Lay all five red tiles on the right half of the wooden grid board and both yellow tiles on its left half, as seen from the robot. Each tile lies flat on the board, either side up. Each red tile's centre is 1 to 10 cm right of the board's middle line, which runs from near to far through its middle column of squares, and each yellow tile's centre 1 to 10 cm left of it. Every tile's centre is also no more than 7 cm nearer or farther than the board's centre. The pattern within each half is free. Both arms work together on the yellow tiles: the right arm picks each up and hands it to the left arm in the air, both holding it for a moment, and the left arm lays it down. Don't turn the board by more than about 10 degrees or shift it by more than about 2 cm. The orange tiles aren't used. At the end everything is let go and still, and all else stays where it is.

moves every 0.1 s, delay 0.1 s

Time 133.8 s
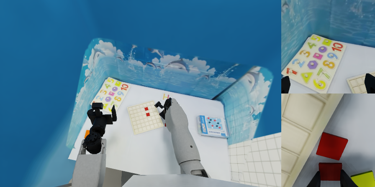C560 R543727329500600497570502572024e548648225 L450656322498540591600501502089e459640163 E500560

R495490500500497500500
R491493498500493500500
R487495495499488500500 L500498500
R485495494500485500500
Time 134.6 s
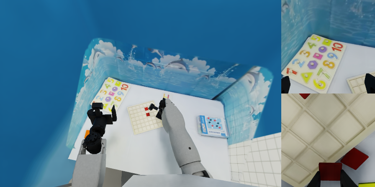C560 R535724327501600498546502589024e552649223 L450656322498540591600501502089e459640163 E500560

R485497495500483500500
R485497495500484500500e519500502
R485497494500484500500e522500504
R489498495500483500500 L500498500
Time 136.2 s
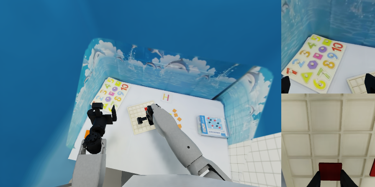C560 R518727321503600499472502596024e566650228 L450656322498540591600501502089e459640163 E500560

R499498499 L500498500
R498497499
R498497500 L500498500
R499498499 L500498500
hold
hold
hold
hold
hold
L500498500
R500498500
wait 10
R500498500500500500517
R500497501500500500517
R504489503500498500511
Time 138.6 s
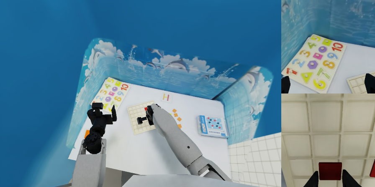C560 R518727321503600499472502596033e566650228 L450656322498540591600501502089e459640163 E500560

R507481505500497500500
R522481516500495500500
R536486525500494500500
R545492531501494499500
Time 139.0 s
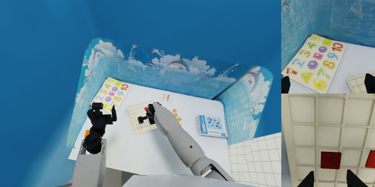C560 R521722322501600497466503594039e569649229 L450656322498540591600501502089e459640163 E500560

R545497532501494498500
R532506522500493499500
R523511516500493499500
R511511509500494500500
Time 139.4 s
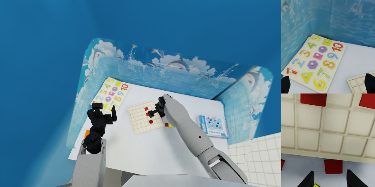C560 R536722335503600499458502591039e576647237 L450656322498540591600501502089e459640163 E500560

R506511503499496500500
R502506500
hold
hold
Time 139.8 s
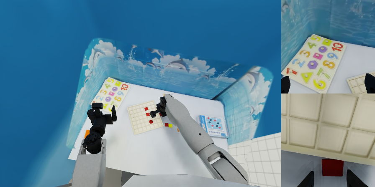C560 R539726335503600498454503589039e577647239 L450656322498540591600501502089e459640163 E500560

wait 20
R500498500
hold
R499499500 L500498501
R498498501
R498499501 L500498500
R498500500 L500497500
L500498500
R500501500
hold
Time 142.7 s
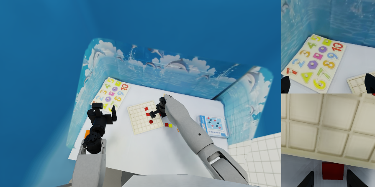C560 R538727335502600498453503588039e577647239 L450656322498540591600501502089e459640163 E500560

R500501500 L500498500
L500498500
R499500500 L500498500
hold
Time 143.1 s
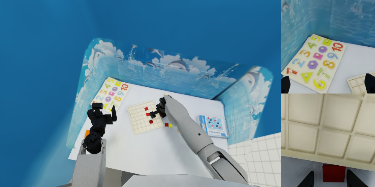C560 R538728335502600497454503588039e577647239 L450656322498540591600501502089e459640163 E500560

R499500500
R499500500
R500500500
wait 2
R500499499
hold
R500500500500500500489
R500501501500500500489
R500501500500500500494
hold
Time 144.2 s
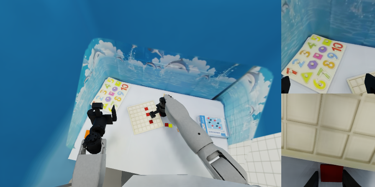C560 R538728336503600497453504588028e577647240 L450656322498540591600501502089e459640163 E500560

hold
hold
L500498500
hold
L500498501
L500498500
L500498500
L500498500
L500498500
L500498500
hold
hold
L500498500
L500498500
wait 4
R501498500 L500498500
hold
hold
R500498500
R499498500
R500498501500500500492
R500498500500500500492
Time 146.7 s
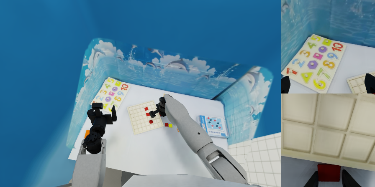C560 R538728336502600498453503588027e576646240 L450656322498540591600501502089e459640163 E500560

R500498501500500500495
hold
R500498501
hold
hold
hold
hold
L500498501
hold
L500498500
L500498500
L500498500
hold
L500498500
L500498500
L500498500
L500498500
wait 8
L500498500
hold
hold
hold
R500497500
R500496500
R501494501
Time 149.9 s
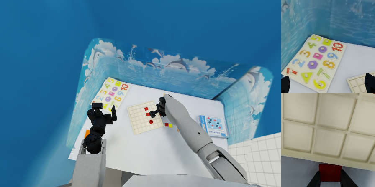C560 R538728336502600498453503588024e576646240 L450656322498540591600501502089e459640163 E500560

R503493500
R502494499
R501495499
R502497498
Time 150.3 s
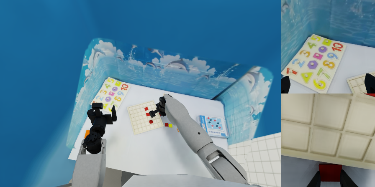C560 R538727337502600499453502588024e577646240 L450656322498540591600501502089e459640163 E500560

R502496498
R501496498
R502497498
R501497499
R501497499
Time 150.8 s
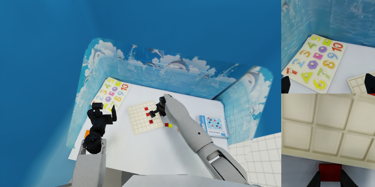C560 R538727336502600498453503588024e577646240 L450656322498540591600501502089e459640163 E500560

R501497500
R500498500
hold
hold
hold
hold
hold
R500498500
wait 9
R500495500
R500492500
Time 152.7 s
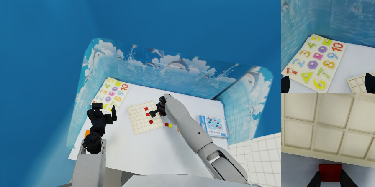C560 R538727336502600498453503588024e577646240 L450656322498540591600501502089e459640163 E500560

R493490505501502500500
R486491509501504500500
R478493513500507500500
R471494514500509500500
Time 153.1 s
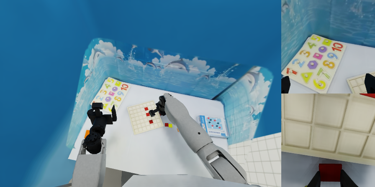C560 R537725337503600497456504590024e575646241 L450656322498540591600501502089e459640163 E500560

R469495518501509501500
R472499517501509501500
R481503513501508500500
R487504508501506500500
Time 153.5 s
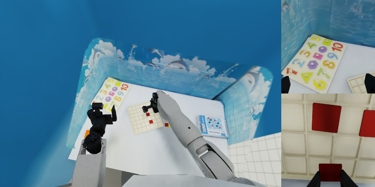C560 R526725342502600497467503594024e566645246 L450656322498540591600501502089e459640163 E500560

R494502504501503500500
R499500502
R500498502 L500498500
hold
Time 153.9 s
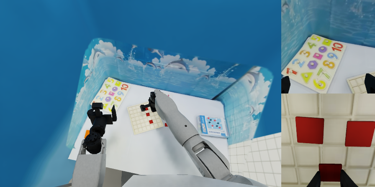C560 R523726343502600498470503595024e562644248 L450656322498540591600501502089e459640163 E500560

hold
hold
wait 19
R500498500500500500520
R500497500500500500520
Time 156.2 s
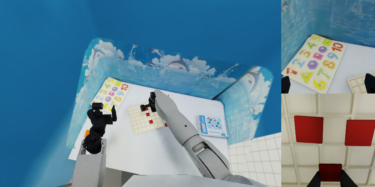C560 R523727344502600498471503596027e562644248 L450656322498540591600501502089e459640163 E500560

R504490495500502500513
R507484490500504500500
R518483477500506500500
R528489461499508500500
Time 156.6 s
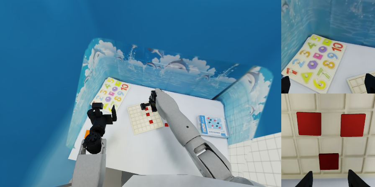C560 R524721343501600500475501597042e565645245 L450656322498540591600501502089e459640163 E500560

R535499448498509499500
R537504445498509499500
R531506451498509500500
R526505459499509500500
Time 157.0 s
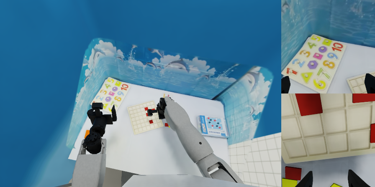C560 R537720327502600498487502599042e574649228 L450656322498540591600501502089e459640163 E500560

R519509468499509500500
R513510475500509500500
R506509486500507501500e504499487
R501509492499505501500e502498494
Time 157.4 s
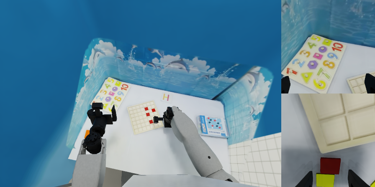C560 R546725314502600497500503600042e578650216 L450656322498540591600501502089e459640163 E500560

R499504497
hold
R499497501
R499497501
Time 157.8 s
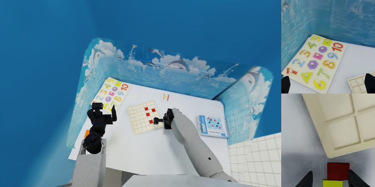C560 R546727313502600496503504600042e579650215 L450656322498540591600501502089e459640163 E500560

R499497501
R499498500
R499498500
R500498500
R500498500
hold
R500498500
hold
R500498500
R500498500
R500498500
R500498500
L500498501
hold
L500498501
L500498500
L500498500
L500498500
L500498500
L500498500
L500498500
R499498501 L500498500
R499498503 L500498500
R499498504
R499498506 L500498500
R499499503
R499500501
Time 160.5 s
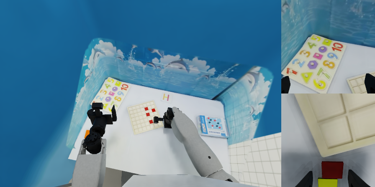C560 R546726315502600497504503600042e579650216 L450656322498540591600501502089e459640163 E500560

R499501500
hold
R499501500
R499501500
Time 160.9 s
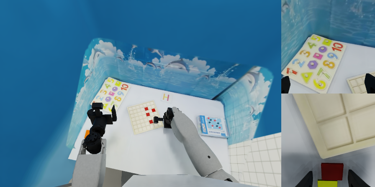C560 R546727315502600496504504600042e578650216 L450656322498540591600501502089e459640163 E500560

L500498500
R499500500
R499501500
hold
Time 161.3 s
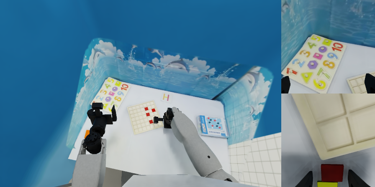C560 R546728314502600496504504600042e578650216 L450656322498540591600501502089e459640163 E500560

R499500500
R499501500
hold
R500500500
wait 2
L500498500
R500501500500500500486
R500502500500500500486
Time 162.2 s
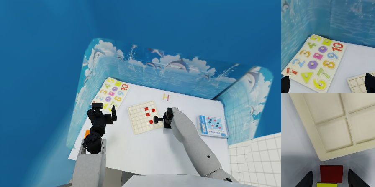C560 R545728315501600497504503600040e578650216 L450656322498540591600501502089e459640163 E500560

R500502498499500500492
L500498500
R501499502
hold
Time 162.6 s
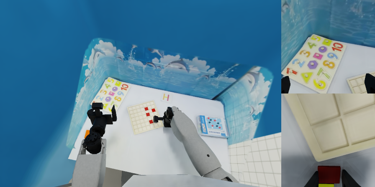C560 R545728316501600496504504600028e578650217 L450656322498540591600501502089e459640163 E500560

L500498500
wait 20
R501500500501500500493
R500500500501500500493
R500500501501499500495 L500498501
hold
R501499502 L500498501
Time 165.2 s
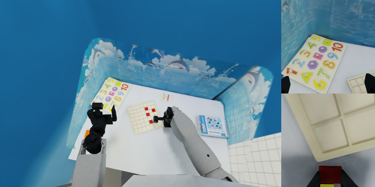C560 R545728316501600496504504600024e578650217 L450656322498540591600501502089e459640163 E500560

R501499502 L500498500
R501499502 L500498500
R501499502
R501499502 L500498500
R501499502 L500498500
R501499502
R501499502 L500498500
R501499502
R501499502
R501499502 L500498500
R501499502
R501499502 L500498500
R501499502
R501499502
R501499502 L500498500
R501499502 L500498500
R501499502 L500498500
R501499502
R501499502
L500498500
R501499502
R501499502
R501499502
R501499502
R501499502
R501499502
R501496502
R501493502
R501490502
R501488499
R494488505500498499500
